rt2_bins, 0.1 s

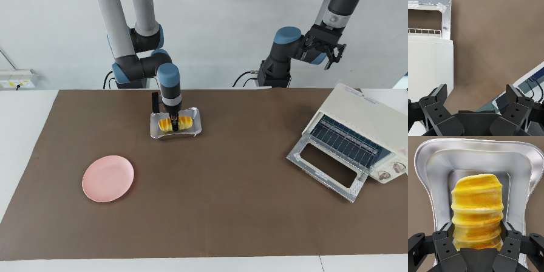R 401 -138 44, 1 0 -100, -99 -13 -1, 61. L 336 402 323, 4 -1 -100, -64 -77 -2, 85. Camera 1043 -41 890, -56 3 -83, 3 100 2

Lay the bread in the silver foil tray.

0 128 128 128 128 128 128 39 133 111 122 133 132 148 123
